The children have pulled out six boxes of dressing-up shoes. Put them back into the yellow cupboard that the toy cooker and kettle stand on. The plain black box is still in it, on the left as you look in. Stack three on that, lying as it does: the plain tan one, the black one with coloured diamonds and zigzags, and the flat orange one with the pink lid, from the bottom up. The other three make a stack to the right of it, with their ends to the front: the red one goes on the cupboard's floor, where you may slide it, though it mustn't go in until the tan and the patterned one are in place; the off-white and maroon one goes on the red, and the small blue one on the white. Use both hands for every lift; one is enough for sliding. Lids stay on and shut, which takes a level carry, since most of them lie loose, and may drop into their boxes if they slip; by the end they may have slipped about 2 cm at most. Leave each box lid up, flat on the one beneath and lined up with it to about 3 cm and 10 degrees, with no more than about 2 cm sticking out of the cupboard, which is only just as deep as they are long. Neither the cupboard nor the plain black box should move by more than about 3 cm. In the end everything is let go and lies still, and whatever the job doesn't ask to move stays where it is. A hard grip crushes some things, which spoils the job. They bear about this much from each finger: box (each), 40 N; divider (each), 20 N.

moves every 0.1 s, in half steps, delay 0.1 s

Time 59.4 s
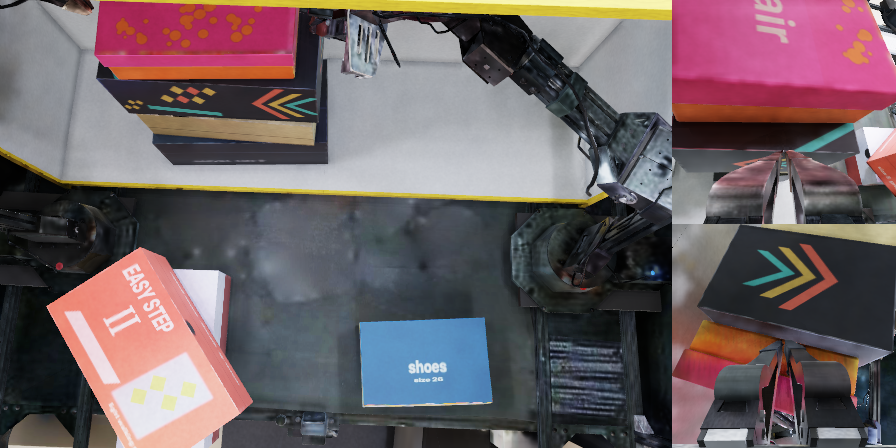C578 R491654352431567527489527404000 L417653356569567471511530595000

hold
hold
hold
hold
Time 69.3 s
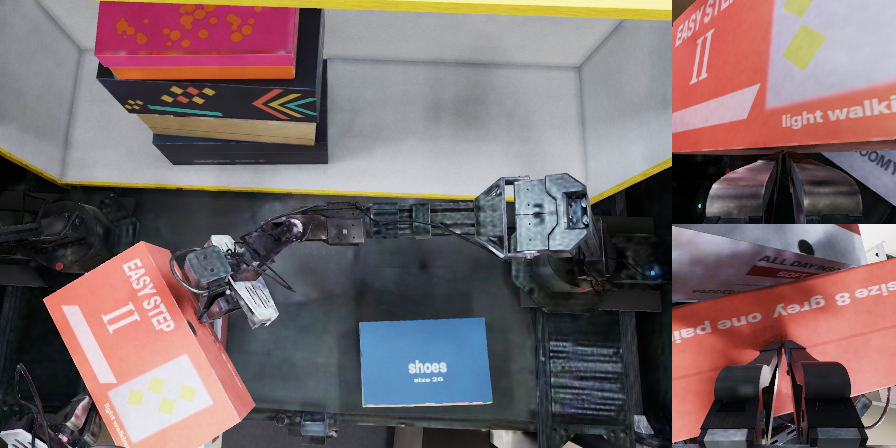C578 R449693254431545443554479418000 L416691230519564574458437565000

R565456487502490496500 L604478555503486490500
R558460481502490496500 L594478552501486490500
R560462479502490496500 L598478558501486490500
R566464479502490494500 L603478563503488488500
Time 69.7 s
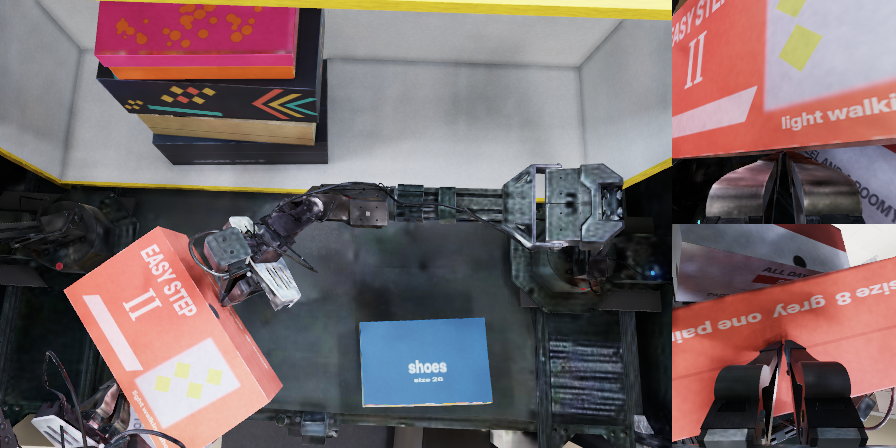C578 R458690259435550443555480419000 L426689235519563575457437564000

R560468475500490496500 L597480560503486488500
R560470481502490496500 L601480564503486488500
R566472483502490496500 L607478571503488490500
R556474481500490496500 L595480566503488490500
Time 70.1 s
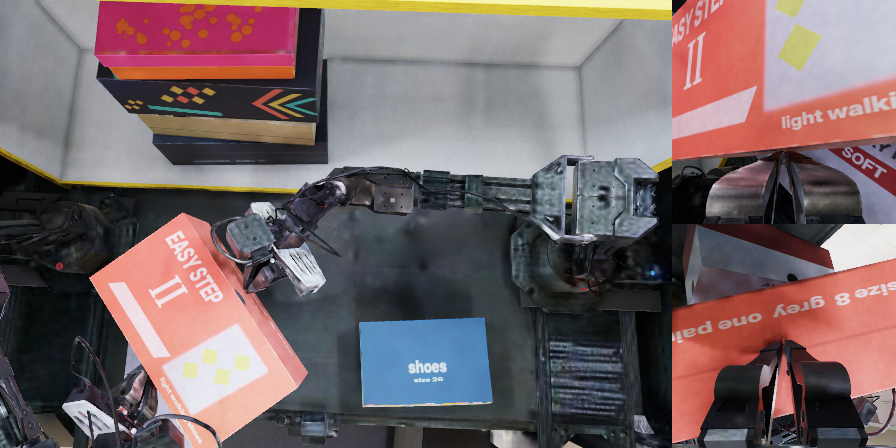C578 R468688264439556444555480419000 L436688240520563575457436564000

R558476483500492496500 L597480570503488488500
R565478485500492496500 L602480575503488488500
R554480480500492496500 L593480570503488488500
R555482484500494496500 L596480576503488490500
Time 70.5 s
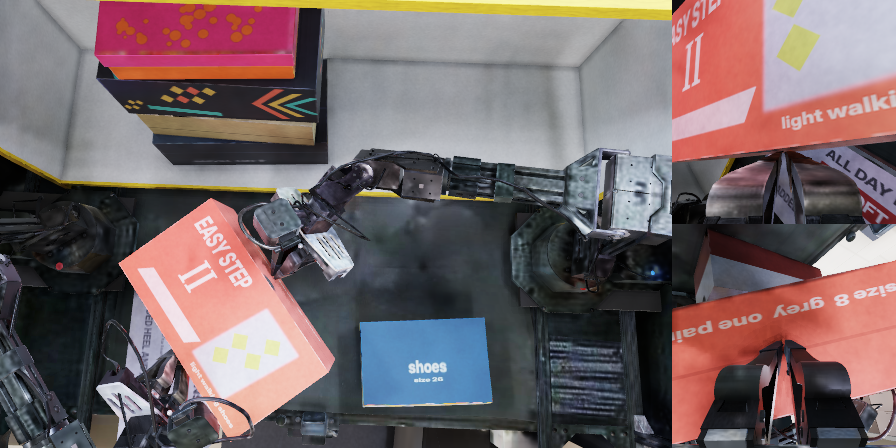C578 R478686270442560445556480419000 L446687245521563575457437564000

R561486489500494496500 L602482581505490490500
R551486486498494496500 L592484576505488490500
R553488490498496496500 L594486580505488490500
R559492493500496496500 L601488585507490491500
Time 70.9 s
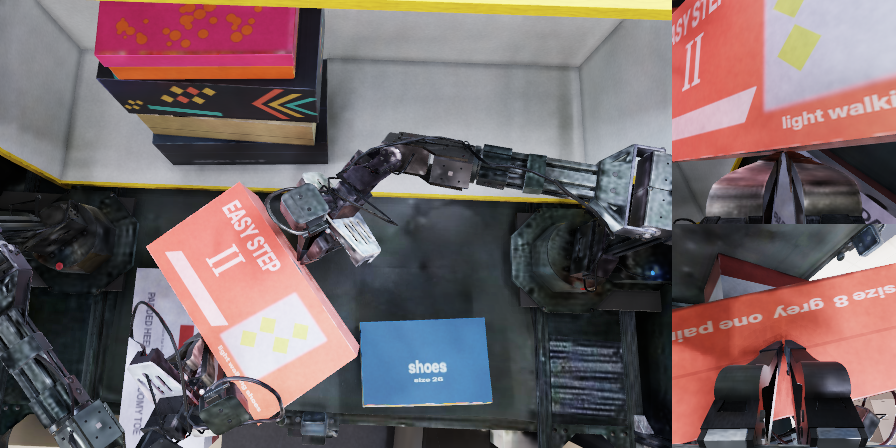C578 R488685274444564447555480419000 L455685250522563574457438566000

R549492488 L590492580507490491500
R551492494500496498500 L593492584507490493500
R558494497500496496500 L601492589507494493500
R547496494 L589492584507492493500
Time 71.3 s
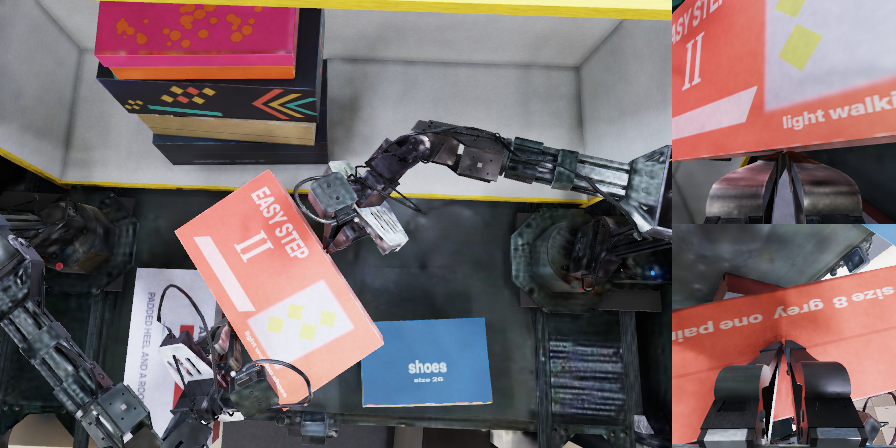C578 R498685279446567449553481417000 L465685255523563574459438566000

R546496498498498498500 L589492590507492493500
R554500500498498496500 L597492594507494493500
R544498498 L587492587507492493500
R546500500498500498500 L587492593507492491500
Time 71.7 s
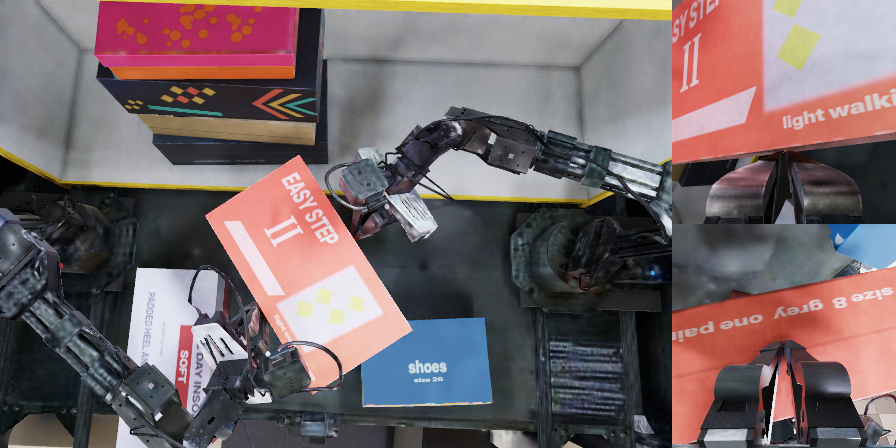C578 R508685284447570452551481416000 L475686261525563573461438568000

R554504502498500496500 L594492596507496493500
R542502499 L583490593507494493500
R544504504496502498500 L584492597507494493500
R552506504496502496500 L590492602507498493500
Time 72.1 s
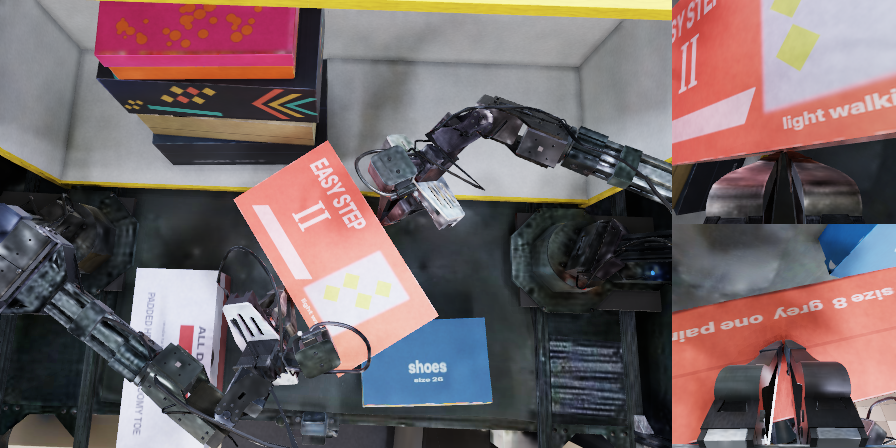C578 R518685289447572455548482414000 L484686267528564572463438569000

R542506501 L580492597507496493500
R544506506496504498500 L580492601507498493500
R551510508496506498500 L586492605507500493500
R540508505496504498500 L576492599507498493500
